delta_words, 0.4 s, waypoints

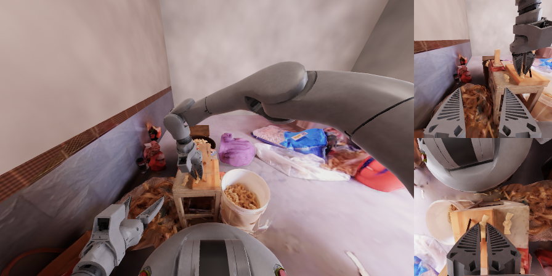R -45 493 434, 21 98 6, -97 21 9, 15. L -244 458 287, -1 39 92, 100 2 0, 119. Base. Camera 999, 0 51 86, 100 0 0

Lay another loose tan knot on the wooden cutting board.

R left 7 up 16 near 28 tipnear 1 open 13 B500500500
